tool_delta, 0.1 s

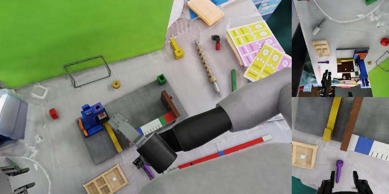R -5 849 104, -10 99 7, 73 3 69, 38. L -298 685 29, 64 69 33, -45 -1 89, 32. Camera 928, 0 94 34, 100 0 0

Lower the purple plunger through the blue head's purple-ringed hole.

R501495501498499505501 L500500500500500500501
